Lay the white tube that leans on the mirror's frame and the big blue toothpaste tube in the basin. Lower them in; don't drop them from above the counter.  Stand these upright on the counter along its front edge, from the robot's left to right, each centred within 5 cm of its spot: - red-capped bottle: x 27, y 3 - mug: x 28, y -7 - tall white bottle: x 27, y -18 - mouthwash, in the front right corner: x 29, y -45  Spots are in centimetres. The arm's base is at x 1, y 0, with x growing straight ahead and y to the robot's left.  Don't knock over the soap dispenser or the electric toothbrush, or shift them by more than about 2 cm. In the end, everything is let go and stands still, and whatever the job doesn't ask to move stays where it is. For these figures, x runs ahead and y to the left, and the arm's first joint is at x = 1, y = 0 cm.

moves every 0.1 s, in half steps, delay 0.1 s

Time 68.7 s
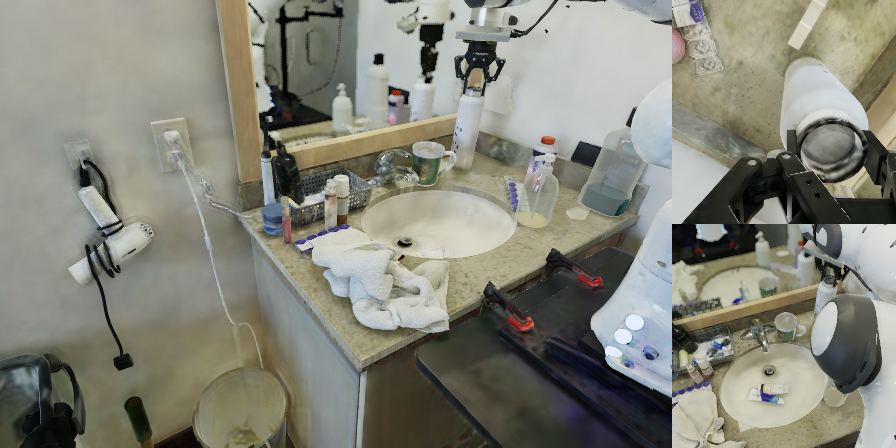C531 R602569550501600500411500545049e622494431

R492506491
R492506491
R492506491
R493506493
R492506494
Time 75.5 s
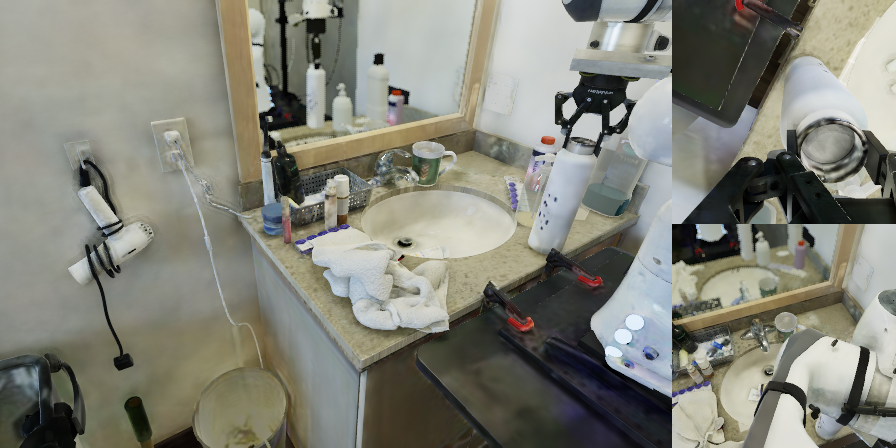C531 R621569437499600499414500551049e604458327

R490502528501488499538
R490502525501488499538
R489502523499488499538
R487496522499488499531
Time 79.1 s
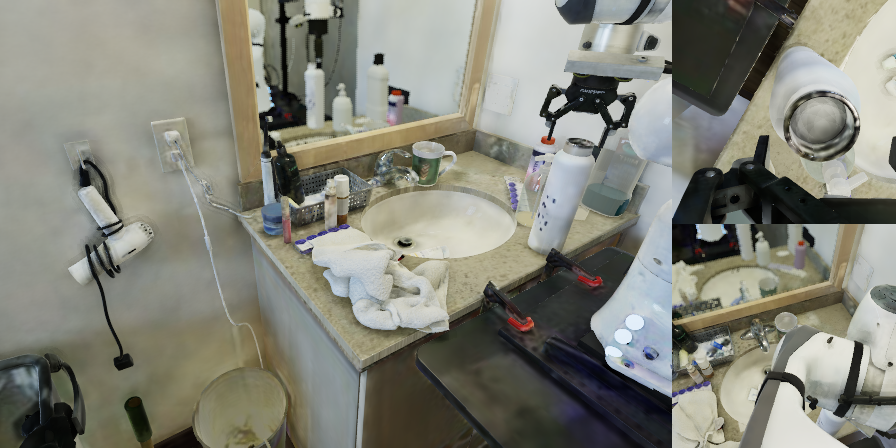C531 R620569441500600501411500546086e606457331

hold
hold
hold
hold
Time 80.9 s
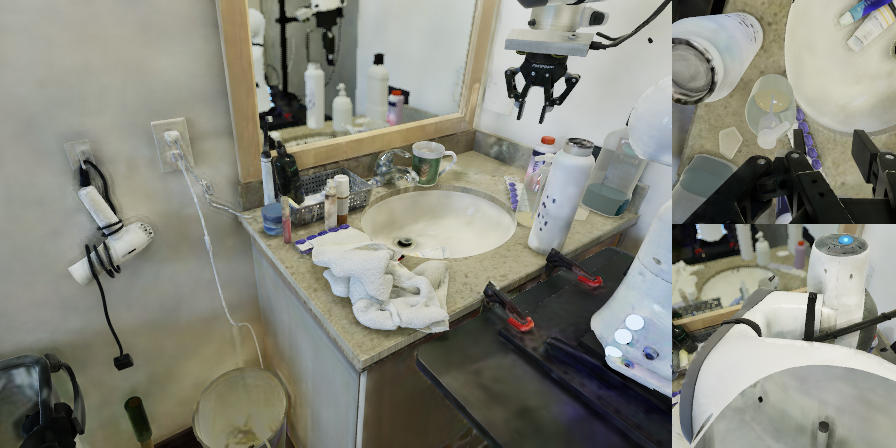C531 R603563463506599509419500559040e606453347

R434546591513520497500
R431548591513520499500
R429548589513520499500
R427548589511522501500
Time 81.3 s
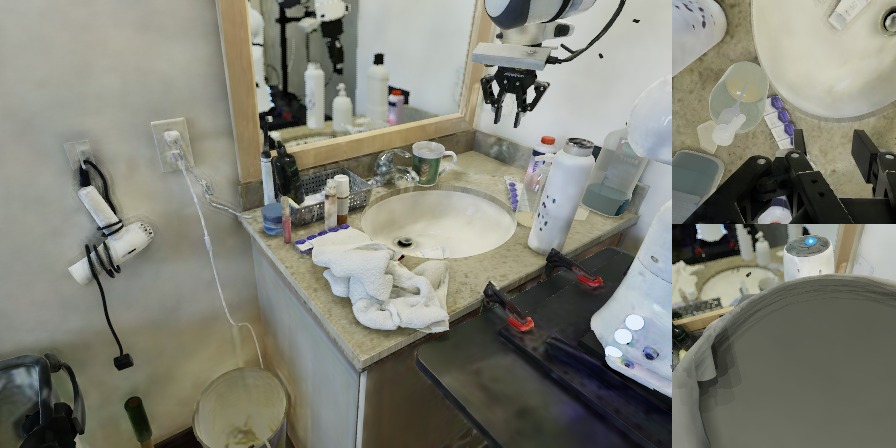C531 R596568475512598513424501565040e608451361

R424548589513522502500
R420548587514520504500
R417548587512520505500
R413550585514520507500
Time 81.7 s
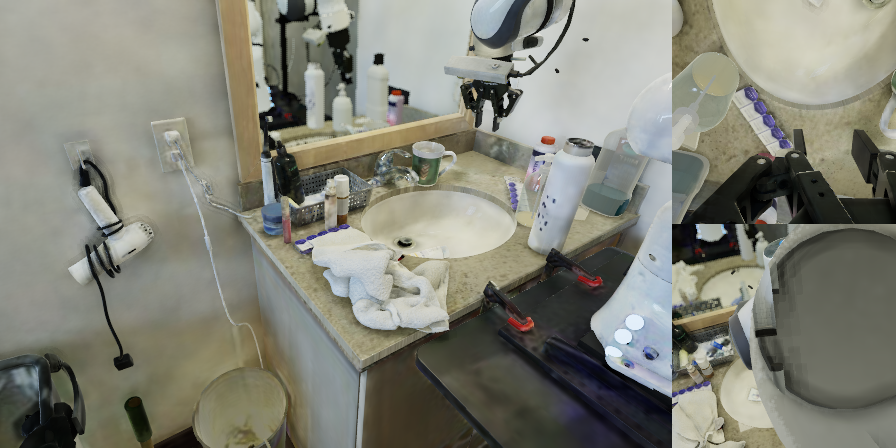C531 R589574486518597517430500572040e613453377

R408550584514520507500
R407550577511520506500
R411546565508518506500
R422540553507516505500
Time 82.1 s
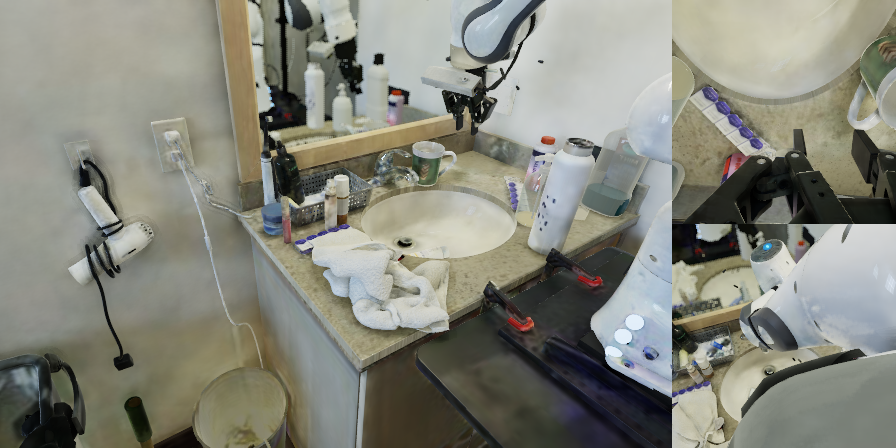C531 R582580498519596522436495577040e618458393

R432532544505514503500
R441524533504512502500
R446518526503510503500
R449514518503508503500
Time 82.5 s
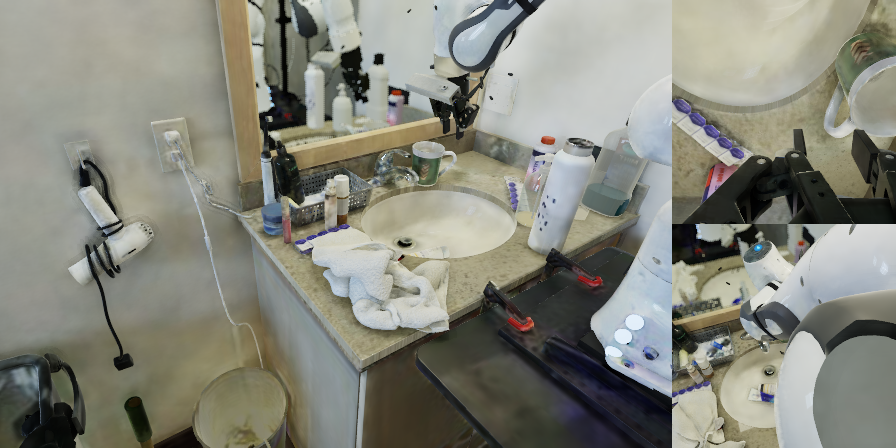C531 R577584504521595522441494580040e619463402

R452512516503506503500
R454510511504506502500
R454510509504504502500
R453510507504504502500
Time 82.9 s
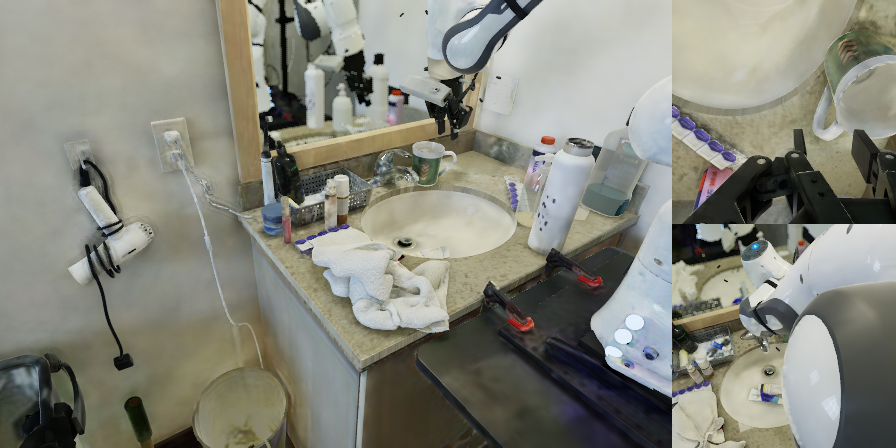C531 R575586508522595523442494581040e619465406

R456508504503504503500
R459506502503504503500
R463502498
R463502495
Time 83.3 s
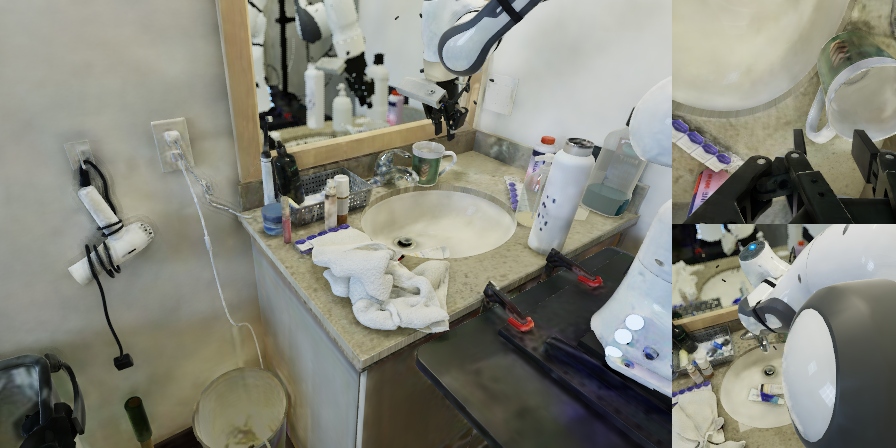C531 R574587509522595523443494582040e619467408

R465500494
R465500491
R465500491
R465500491
R465500491
R465500491
R465500491
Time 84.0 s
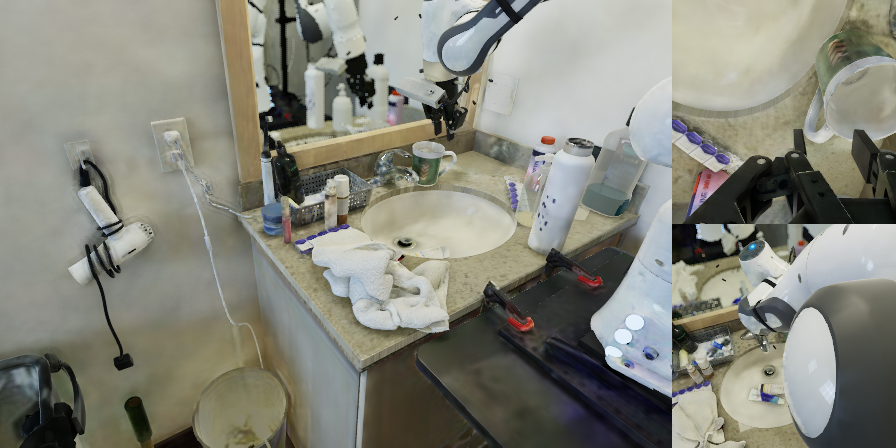C531 R573587509522595523443493582040e618467408

R471500491
R481500493
R493500498
hold
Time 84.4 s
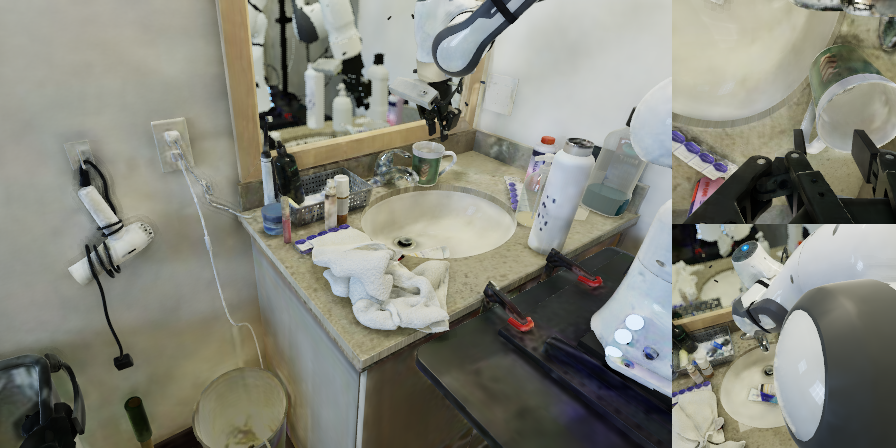C531 R569587508521595523444492582040e617467408

hold
hold
hold
hold
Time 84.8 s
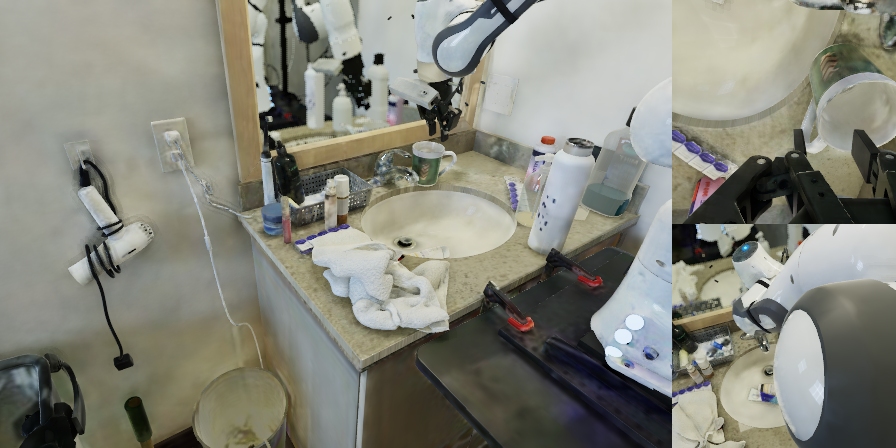C531 R570587508522595523444492582040e617467409

R502522506
R506546513
R509560516
R504568520
R499550517
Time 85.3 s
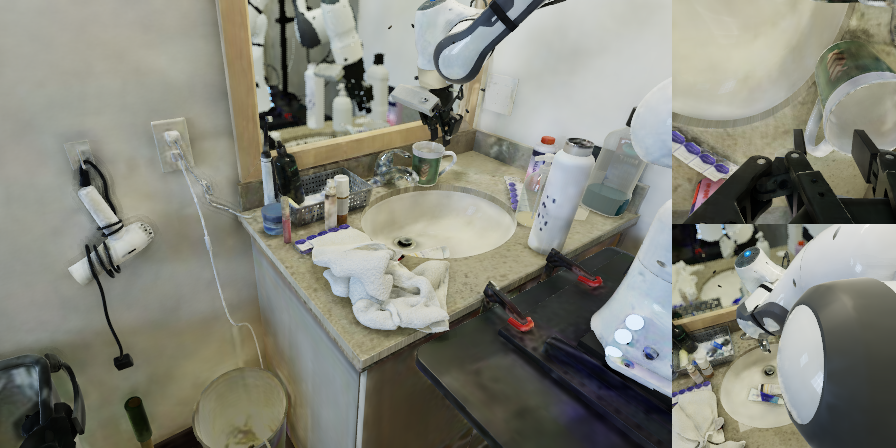C531 R572593509523594523444494583040e617470411

R496542517502498506500
R495532518502498506500
R495528515
R493522514
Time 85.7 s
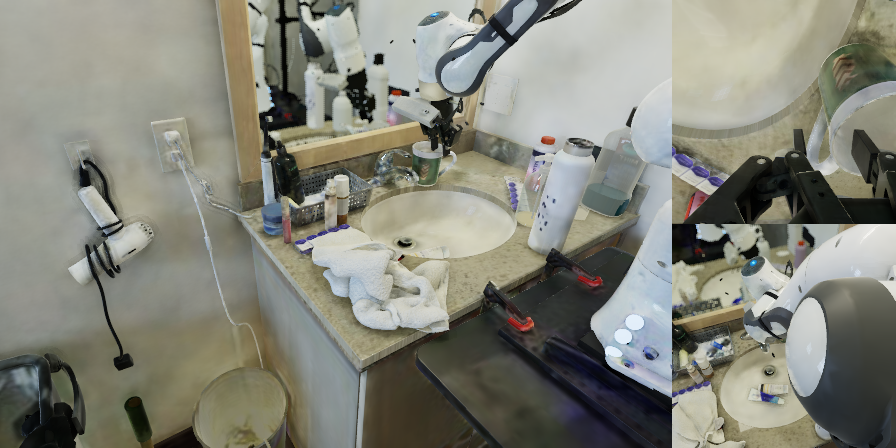C531 R574599511523595523444494583040e618473415

R494522511
R494520511
R494520511
R494520511
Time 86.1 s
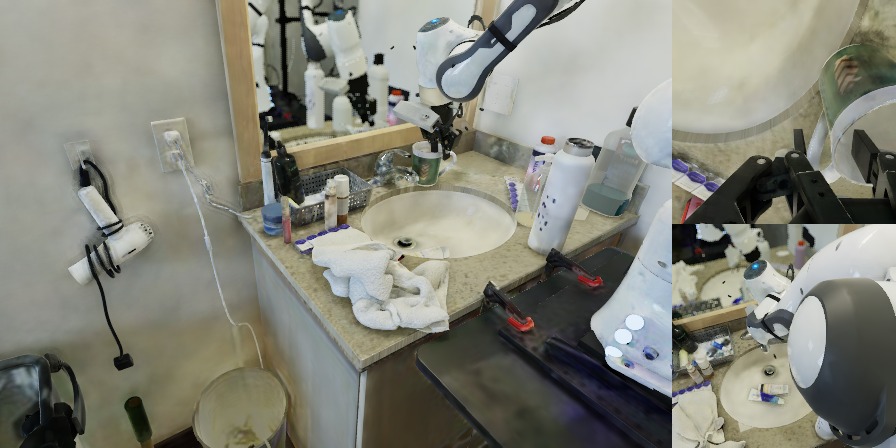C531 R574602512523595523444494583040e618475417

R494520511
R492516509
R491512508
R491506508
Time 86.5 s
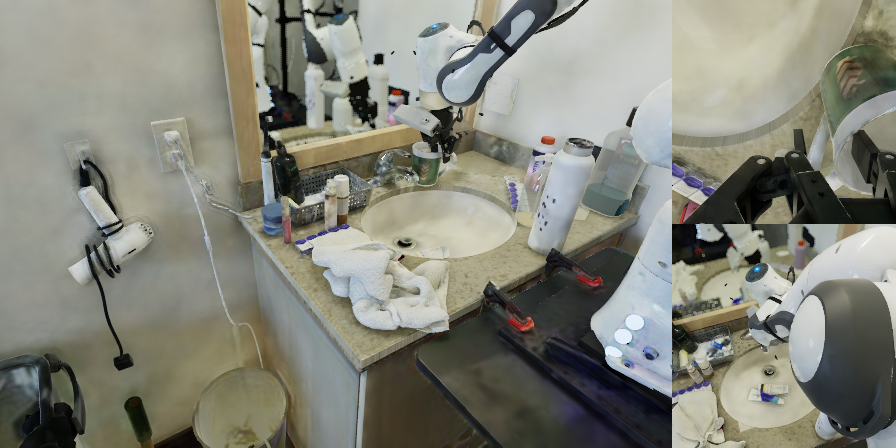C531 R574604512523595522444494583040e618476418

R491502505504500504461
R491502505504500504461
R491502505504498504463
R491502505501498504472
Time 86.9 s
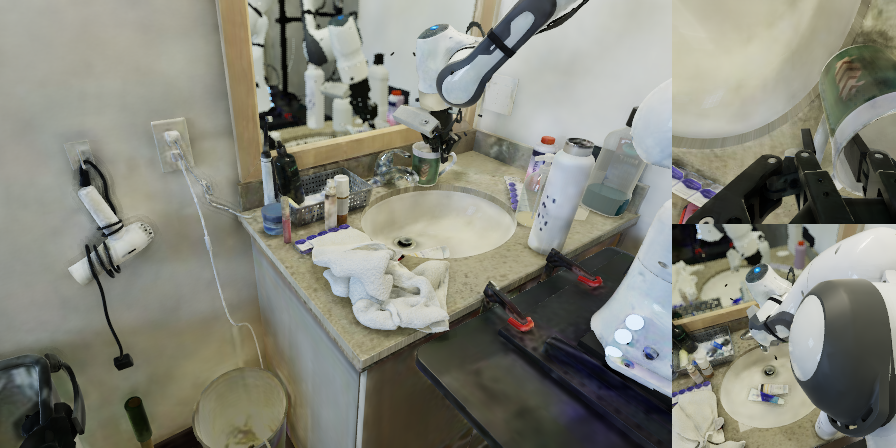C531 R574605512523595523444493583019e617476418

R493502504501498504481
R493502504501498504490
R493502501501498504493
R493502501501498504493
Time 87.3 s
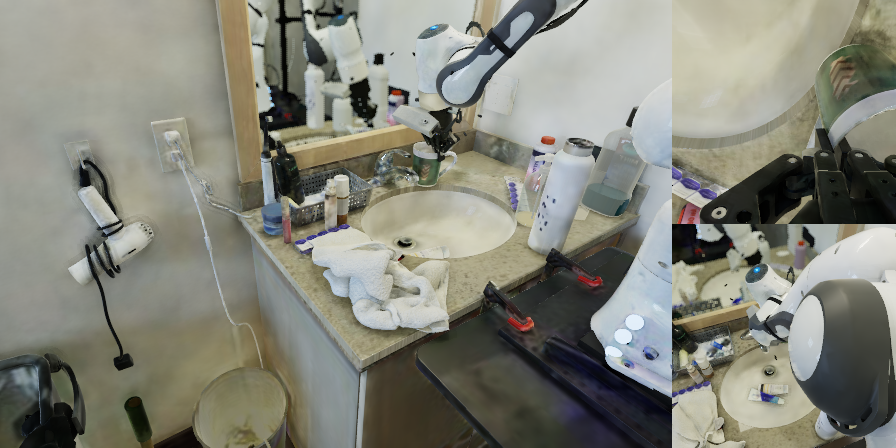C531 R574605513523595523444493583007e617476419

R493502501501498504493
R493502501
R493502501
R493502501
R494502500
R494502500
R497502500
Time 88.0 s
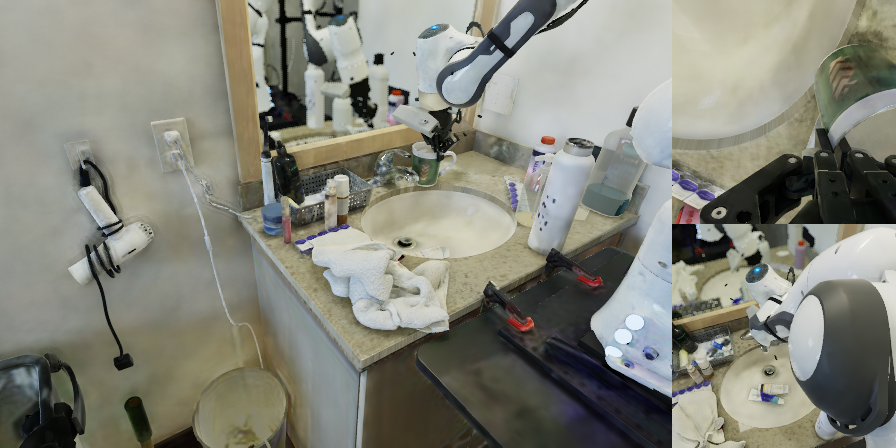C531 R573605513521595524444492583007e617476419

hold
R500502497
R500502494
R500502494
R500502494
R500502494
R500502494
R500502494
R500502494
R500502494
R500502494
R502476493
R502450493
R511426485500502500494
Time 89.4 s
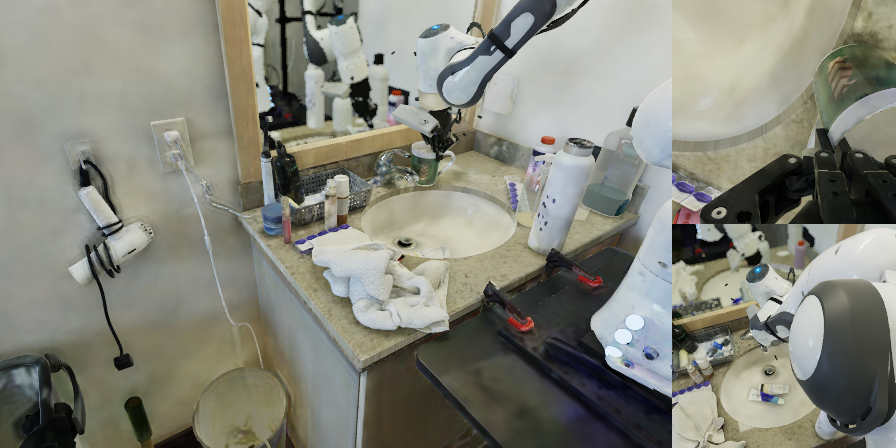C531 R573605513521595524444492582007e618475418

R521404479
R542400457501512499494
R562408437500520497494
R568424426499524496494
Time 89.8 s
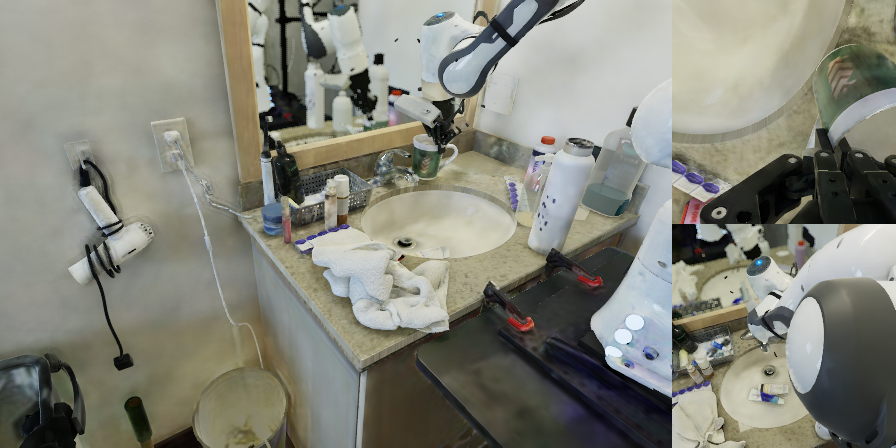C531 R575597511520595523448491585007e618471413

R561438412499526496494
R547448399500528494493
R538452392502530496494
R528456414503524497494
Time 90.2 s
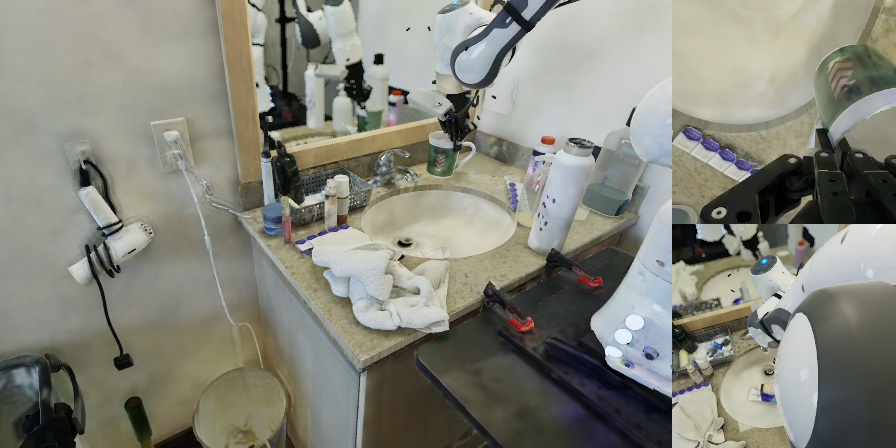C531 R582593499523595518458493590007e618464404

R522456414503524497494
R517458410504526496494
R514460402506530498494
R513462421506524498494
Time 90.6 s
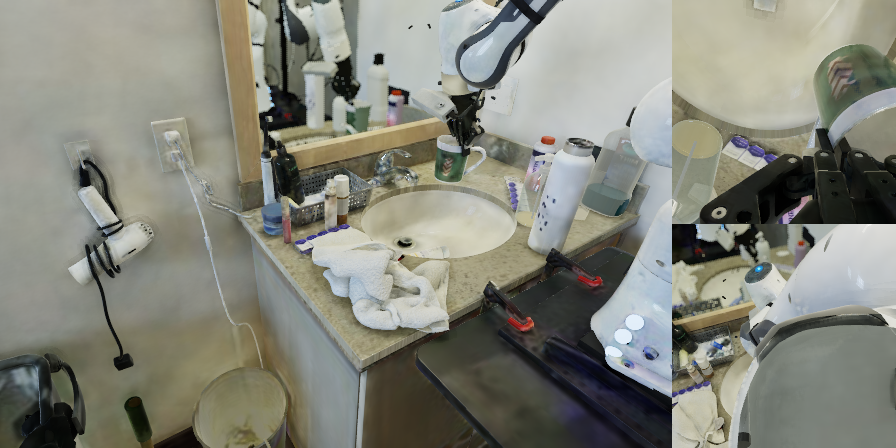C531 R583592487525596515468494595007e616459395

R509462420504524496494
R507462414504526496494
R502464405504528496494
R502466424506522495494
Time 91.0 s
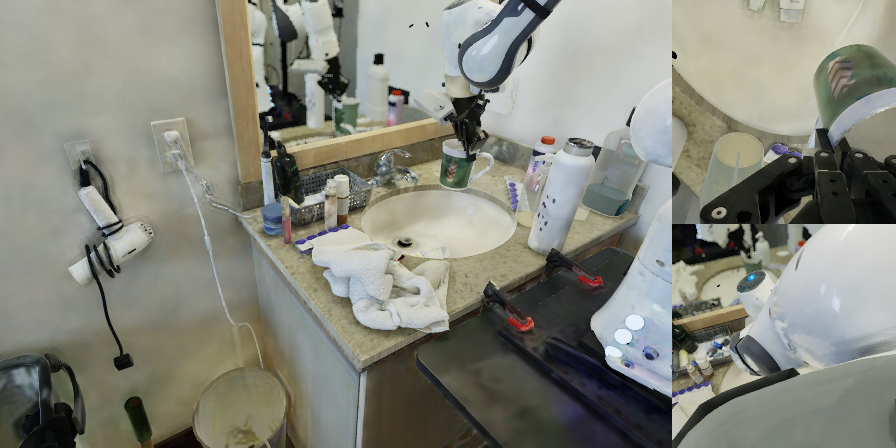C531 R583591475526596512479494598007e613455386

R502464421506522495494
R502464415506524495494
R500466404506528495494
R505466424505522493494
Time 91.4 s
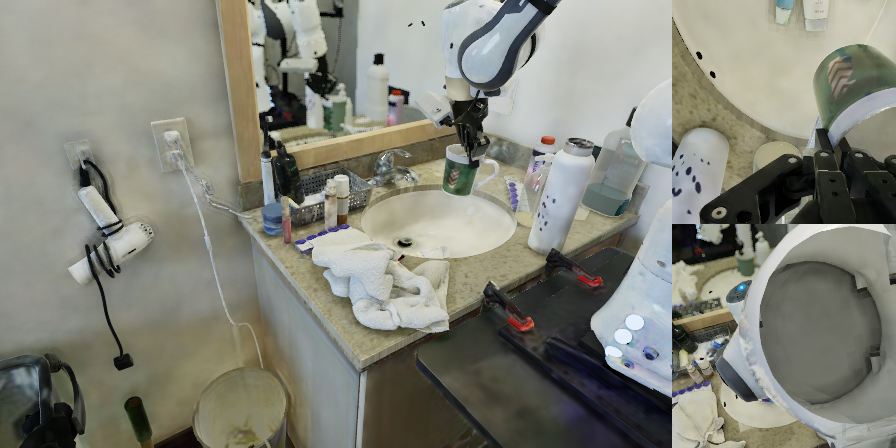C531 R581590464527596509489494599007e611453377

R505466421506522492494
R507466414505526493494
R507468403503528492494
R510468421503522492494
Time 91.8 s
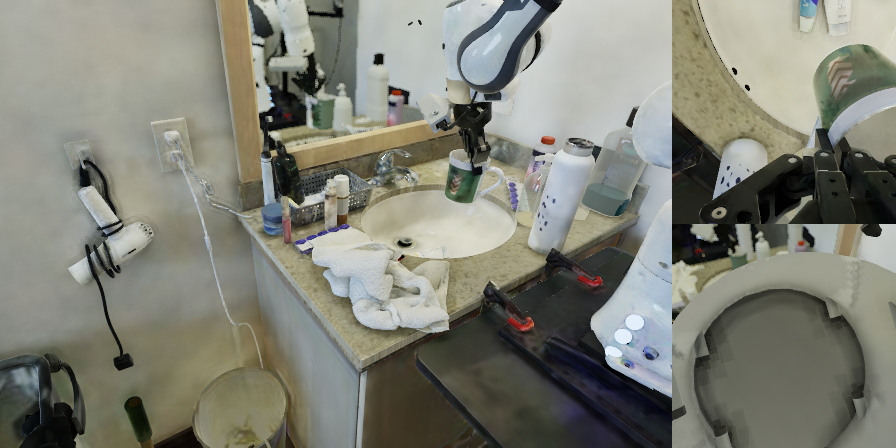C531 R580589452527596506499494600007e609452368

R513466419505522490494
R518468415505526490494
R520470402502530490494
R519470422502522490494
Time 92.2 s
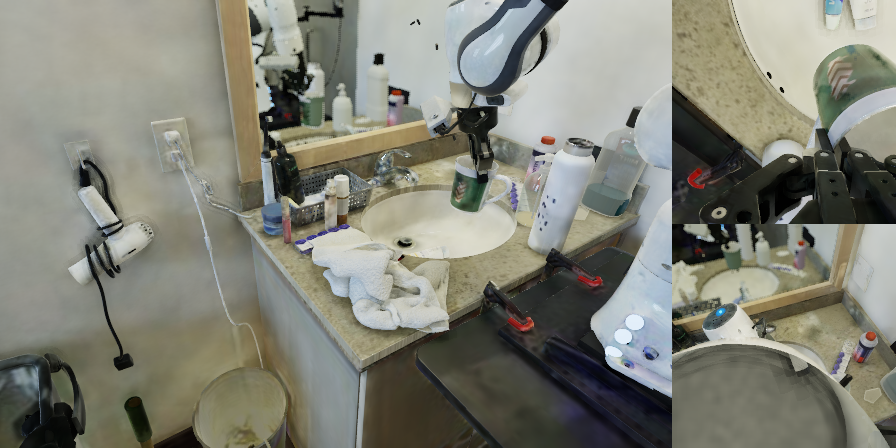C531 R580589441528596503510494599007e608451357

R529472421503522492494
R536474417503526492494
R545476406503530492494
R540476427503524492494
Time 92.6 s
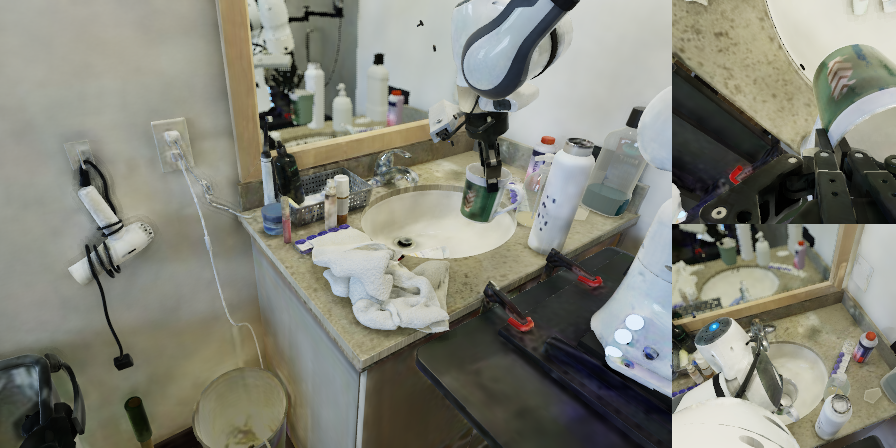C531 R582588429529596499520494598007e608452347

R549484432505524493494
R556494434503526495494
R556498437503526495494
R545520452502520496494
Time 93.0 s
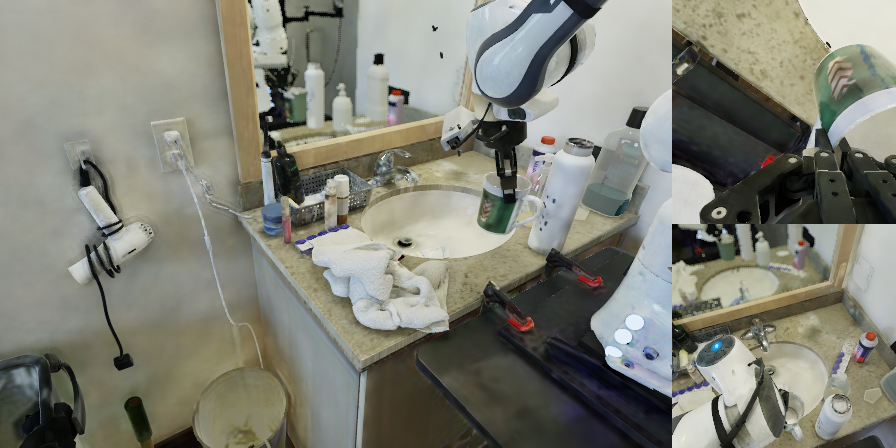C531 R588590420530595497530493595007e610454337

R532534467502512496494
R517532480502508496494
R506536489502506496494
R499538496
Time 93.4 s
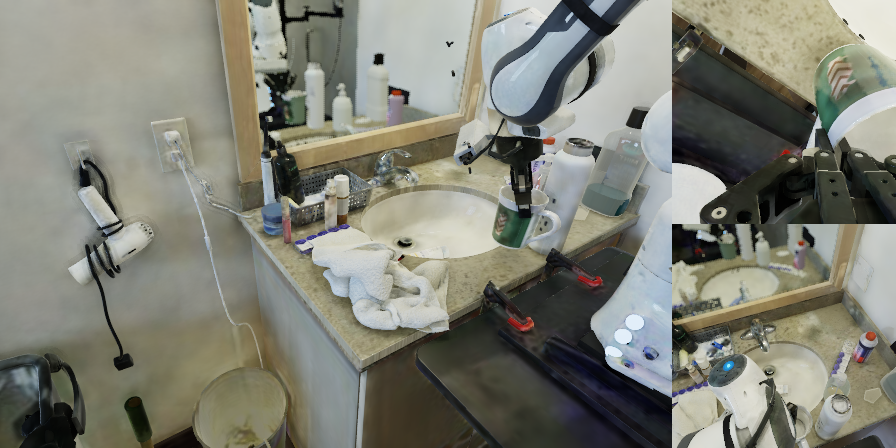C531 R593595416530595497534492594007e610454336

R497532500
R500528503
R501526504
R502522506
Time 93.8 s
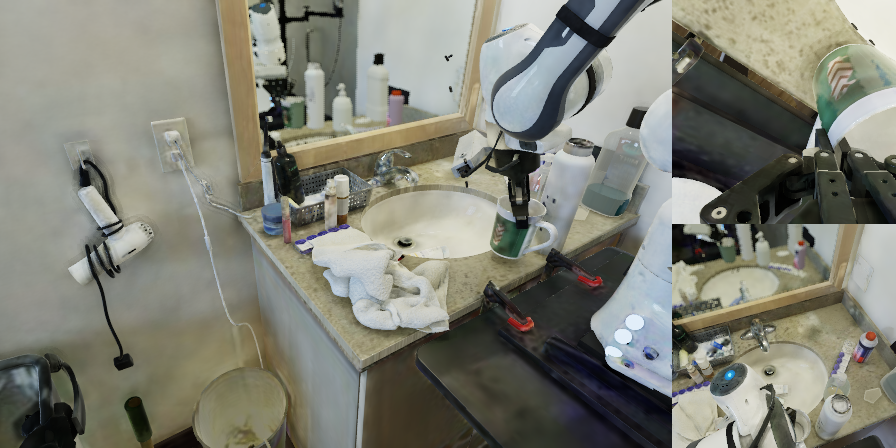C531 R592600415530595497534492594007e608453341

R502522506e471498531
R502518506e473500524
R502516506
R500516506
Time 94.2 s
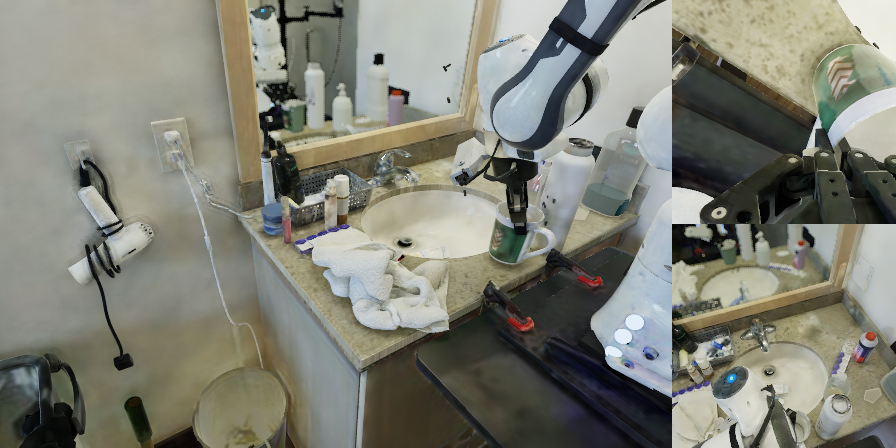C531 R592603415531595497534492594007e606453345

R500514506
R500508506500502497538
R501504504500502497538
R503504503499502496537
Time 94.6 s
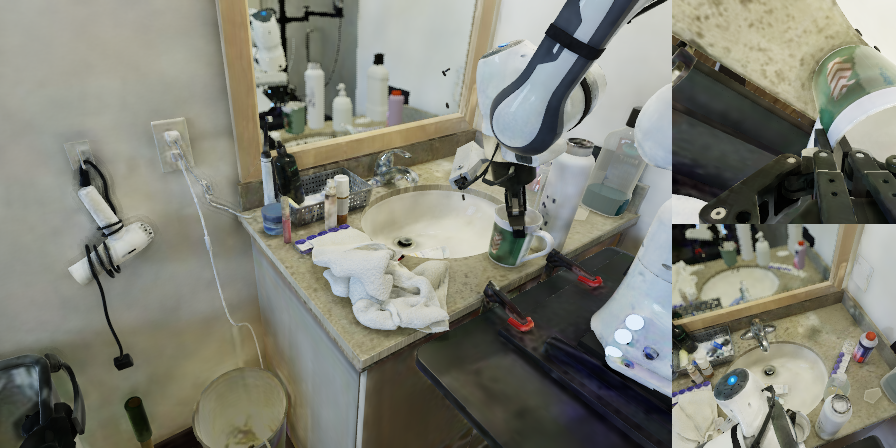C531 R592604415530595497535492593017e605453347

R503504500499502496528
R503504500499502496519
R503504500499502496511
R503504500
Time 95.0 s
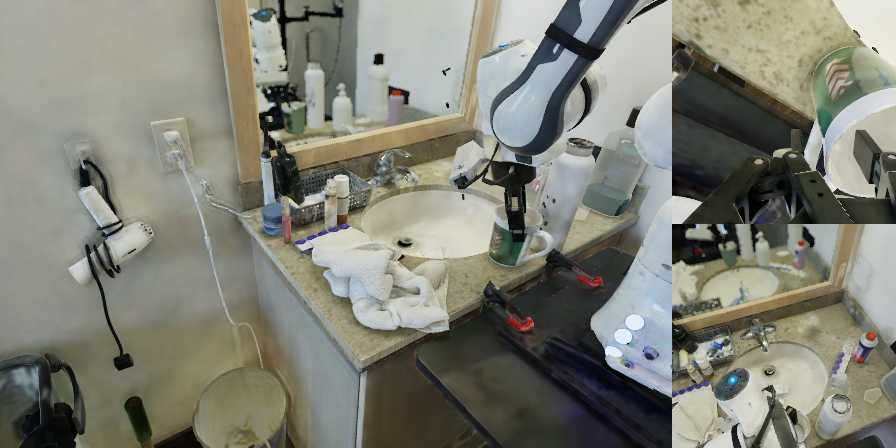C531 R592604416530595498535491593045e605453347

R503504500
R503504500
R503504500
hold
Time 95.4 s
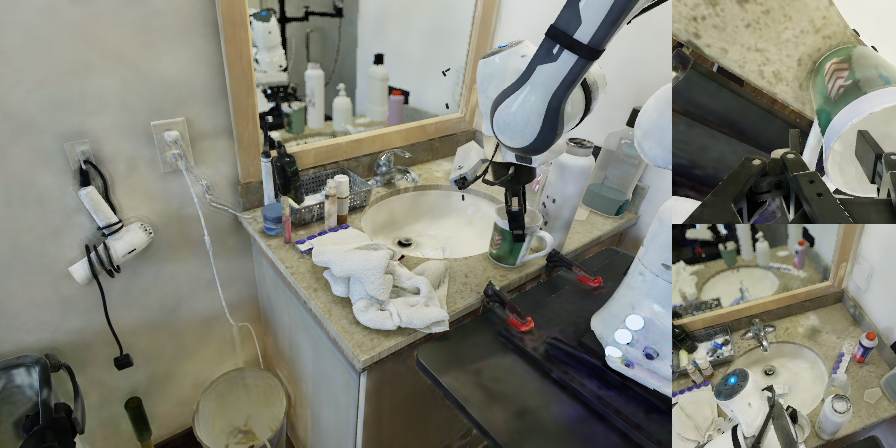C531 R593605416531595498535491593045e604453348

hold
R496498501
R496498501
hold
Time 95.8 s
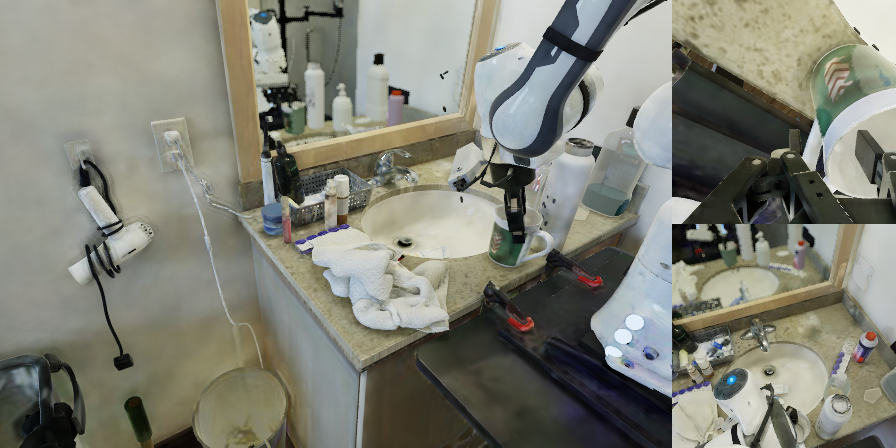C531 R592605416531595497535491593045e604452349

hold
R503498497
R503498497
R503498497
R503498497
R503498497
R503498497
R503498497
R503498497
R503498497
hold
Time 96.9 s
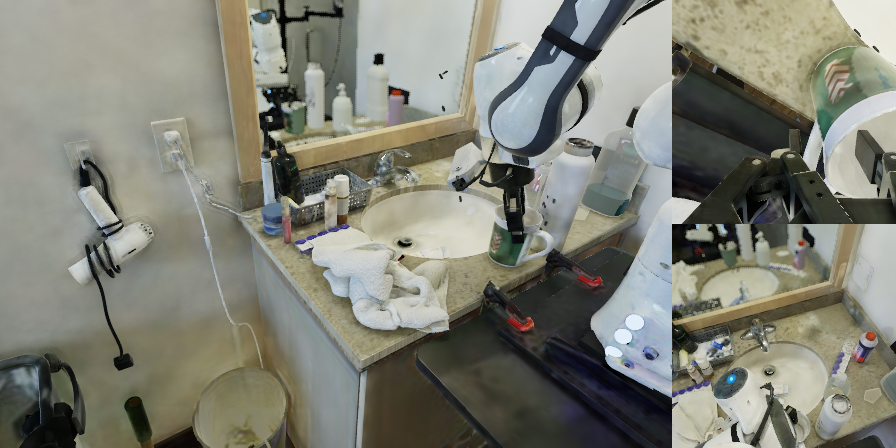C531 R592605416531595497535491593045e604452349

hold
hold
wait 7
R490468504
R483438507
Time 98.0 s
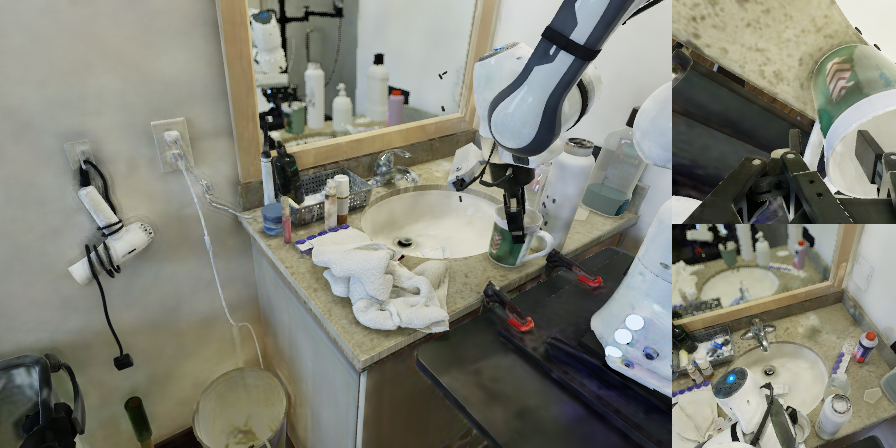C531 R592605415532595496535492593045e604453347

R477404528500498500540
R480382550500494503540
R494396569498490504540
R508420576497488505532
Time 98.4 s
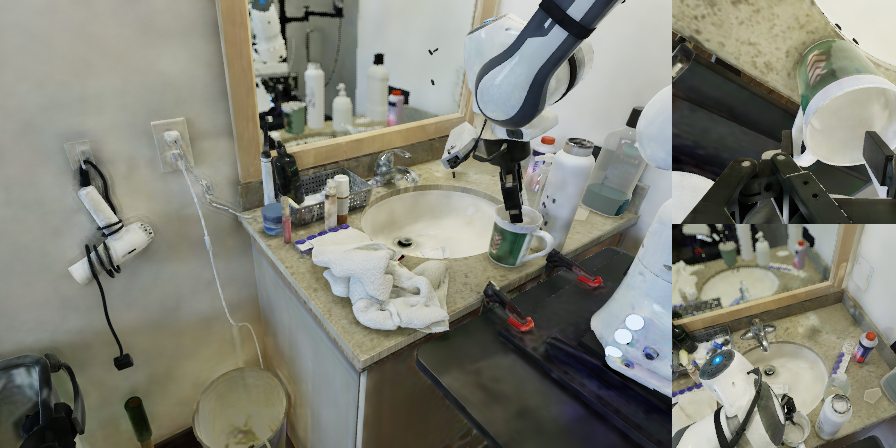C531 R590590421535594498534490594064e606454339

R519446579494488502524
R532462584493488501515
R536472589490488501507
R534478590489488502500
